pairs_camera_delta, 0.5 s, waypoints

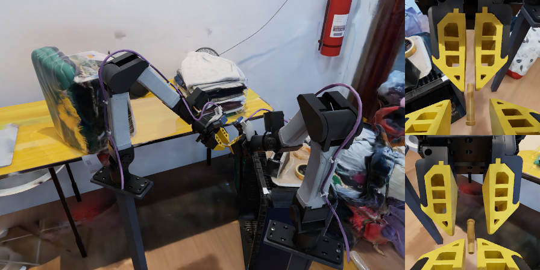R 104 37 1038, -79 8 60, 49 -50 71, 6. L 78 32 1053, 77 63 -7, -47 49 -73, 29. Camera 721, 0 -82 -57

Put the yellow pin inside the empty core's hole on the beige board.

R: position x=+54 y=-6 z=+26 rotation rx=-2.3 ry=+6.7 rz=-0.2 grip=-6 | L: position x=-40 y=-20 z=+13 rotation rx=-0.2 ry=+0.0 rz=-0.2 grip=+1
